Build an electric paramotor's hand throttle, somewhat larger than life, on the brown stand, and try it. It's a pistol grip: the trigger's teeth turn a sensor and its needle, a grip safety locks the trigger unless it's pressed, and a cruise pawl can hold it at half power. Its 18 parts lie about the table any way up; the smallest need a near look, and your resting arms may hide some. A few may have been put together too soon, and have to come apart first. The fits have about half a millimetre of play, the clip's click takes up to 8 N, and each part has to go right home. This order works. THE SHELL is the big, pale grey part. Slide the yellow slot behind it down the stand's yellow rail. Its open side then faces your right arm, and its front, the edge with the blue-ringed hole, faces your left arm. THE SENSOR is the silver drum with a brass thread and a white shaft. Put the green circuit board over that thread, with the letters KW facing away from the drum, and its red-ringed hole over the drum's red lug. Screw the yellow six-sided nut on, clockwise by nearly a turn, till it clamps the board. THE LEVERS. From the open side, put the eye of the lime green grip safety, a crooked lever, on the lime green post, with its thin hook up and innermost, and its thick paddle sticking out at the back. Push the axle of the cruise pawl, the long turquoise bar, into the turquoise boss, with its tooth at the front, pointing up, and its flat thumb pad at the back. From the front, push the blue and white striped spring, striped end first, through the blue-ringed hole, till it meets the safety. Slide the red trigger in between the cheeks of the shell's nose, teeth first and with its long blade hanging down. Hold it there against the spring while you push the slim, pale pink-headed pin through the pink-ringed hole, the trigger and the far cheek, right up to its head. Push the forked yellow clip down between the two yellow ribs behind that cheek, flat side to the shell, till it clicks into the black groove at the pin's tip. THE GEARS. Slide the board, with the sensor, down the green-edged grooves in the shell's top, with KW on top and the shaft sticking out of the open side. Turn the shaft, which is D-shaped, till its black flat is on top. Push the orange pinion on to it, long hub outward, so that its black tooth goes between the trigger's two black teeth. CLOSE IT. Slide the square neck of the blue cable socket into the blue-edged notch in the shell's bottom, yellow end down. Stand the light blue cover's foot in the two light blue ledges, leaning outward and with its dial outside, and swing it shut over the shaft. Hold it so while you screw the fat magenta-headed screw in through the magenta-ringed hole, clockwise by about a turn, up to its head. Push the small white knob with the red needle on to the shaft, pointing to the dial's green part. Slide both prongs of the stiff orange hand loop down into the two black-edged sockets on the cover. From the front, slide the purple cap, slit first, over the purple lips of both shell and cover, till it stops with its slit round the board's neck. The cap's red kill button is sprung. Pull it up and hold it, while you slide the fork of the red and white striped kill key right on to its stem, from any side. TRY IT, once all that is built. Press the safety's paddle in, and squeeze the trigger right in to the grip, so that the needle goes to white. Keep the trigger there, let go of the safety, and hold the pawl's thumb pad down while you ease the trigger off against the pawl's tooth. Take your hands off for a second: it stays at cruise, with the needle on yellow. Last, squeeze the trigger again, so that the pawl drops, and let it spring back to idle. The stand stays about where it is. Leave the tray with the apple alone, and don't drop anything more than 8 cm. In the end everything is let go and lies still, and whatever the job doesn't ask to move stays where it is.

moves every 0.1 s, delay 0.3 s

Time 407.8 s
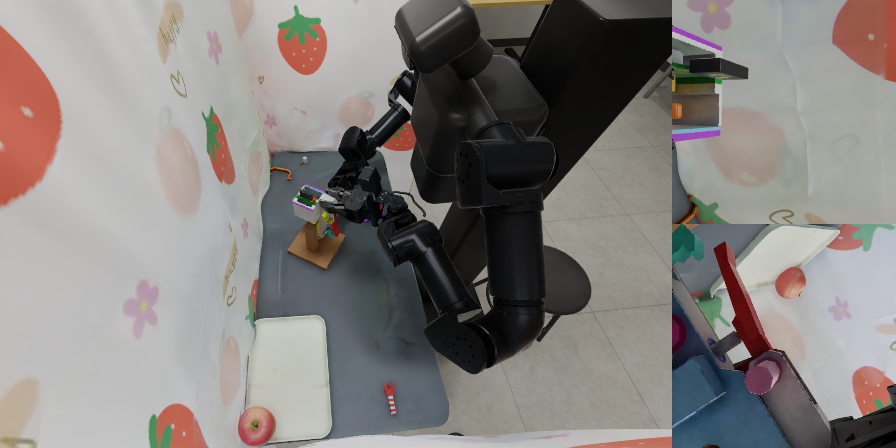C556 R494705403455500410449418526023e570660496 L494674391414526543545500589034e576645290

R500501500489499479490
R500501500489500478490
R500502499489500478490
R502502499489500479490
